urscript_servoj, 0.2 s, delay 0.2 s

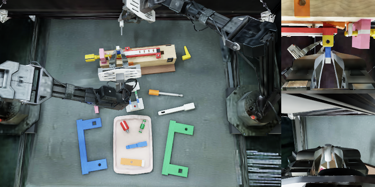R joints -44 32 -11 47 38 17, 343 46 125, 6 72 -69, 3 -69 -72, 14. L joints -1 31 9 70 83 50, 201 57 140, 94 10 -32, -11 99 -1, 10. Camera -180 -17 993, 25 -1 -97, 1 -100 1
servoj([-0.7675, 0.5639, -0.1919, 0.8282, 0.6702, 0.2895]) # right
rq_move(197) # right
servoj([-0.0134, 0.5402, 0.1566, 1.2298, 1.4550, 0.8678]) # left
rq_move(214) # left

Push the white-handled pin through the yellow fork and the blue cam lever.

servoj([-0.7765, 0.5085, -0.0908, 0.8722, 0.6488, 0.2264]) # right
rq_move(255) # right
rq_move(255) # left
